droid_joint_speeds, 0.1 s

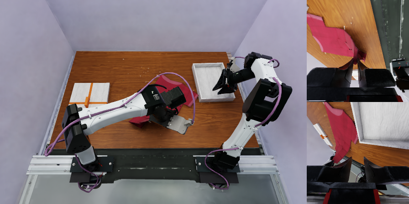R joints -19 117 99 -73 -36 -8, 362 -333 133, 19 56 -81, -16 -79 -59, 40. L joints -66 102 94 -67 1 53, 175 -16 167, 9 -25 -96, -87 45 -20, 12. Camera -118 20 844, 49 -1 -87, 0 -100 2

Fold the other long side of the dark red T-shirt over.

[0.02, -0.23, -0.14, -0.01, 0.31, -0.06, 0.53, 0.09, -0.14, 0.16, -0.03, -0.08, 0.12, 1.00]
